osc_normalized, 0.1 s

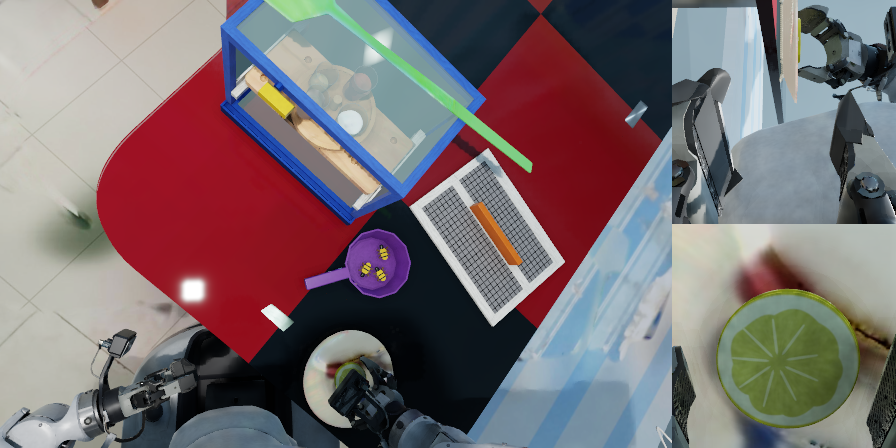R 78 -212 23, 35 40 -85, 75 -66 -1, 86. L 103 88 8, 31 -95 -1, 0 -1 100, 44. Camera 297 3 846, 10 -22 -97, -2 -97 22

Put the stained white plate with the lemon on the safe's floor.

[0.004, 0.001, 0.034, 0.000, 0.000, 0.000, -0.42, 0.000, 0.000, 0.000, 0.000, 0.000, 0.000, 0.27]
